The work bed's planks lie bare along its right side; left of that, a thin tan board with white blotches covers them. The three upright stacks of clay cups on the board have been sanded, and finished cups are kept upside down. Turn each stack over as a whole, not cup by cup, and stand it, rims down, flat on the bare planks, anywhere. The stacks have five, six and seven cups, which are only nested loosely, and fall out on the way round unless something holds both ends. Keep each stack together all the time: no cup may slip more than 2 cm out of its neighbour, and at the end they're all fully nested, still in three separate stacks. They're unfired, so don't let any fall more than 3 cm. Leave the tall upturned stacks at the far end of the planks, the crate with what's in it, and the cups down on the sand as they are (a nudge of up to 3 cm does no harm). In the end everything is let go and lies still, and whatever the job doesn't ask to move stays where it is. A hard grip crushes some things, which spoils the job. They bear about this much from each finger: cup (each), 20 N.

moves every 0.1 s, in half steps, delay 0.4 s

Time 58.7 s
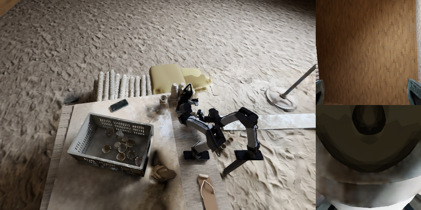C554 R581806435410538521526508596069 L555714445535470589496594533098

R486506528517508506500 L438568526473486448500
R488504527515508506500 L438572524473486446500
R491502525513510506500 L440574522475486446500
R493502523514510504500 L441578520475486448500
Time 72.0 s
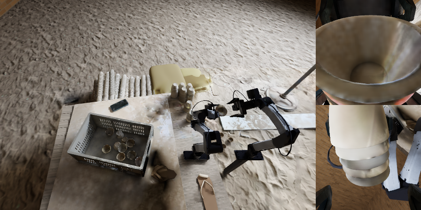C554 R626727409403521485525562425089 L614739417596491525525567430068

R499502504
R499504504
R499504504
hold
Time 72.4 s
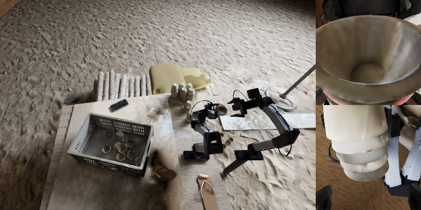C554 R626725408403519483525562426089 L614738418595488528529567431068

hold
hold
hold
R492502499502496500500
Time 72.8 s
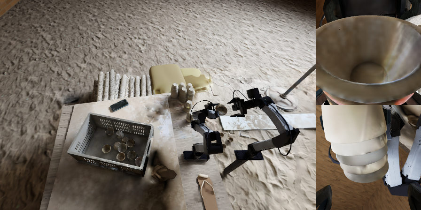C554 R626725408403519483525561425089 L614738418595488529529567432068

R482504498502492500500
R467504493502484500500
R453506490502476500500
R445504487504472501500
R448506485502472500500
R462506485502478500500
R472504484502482502500
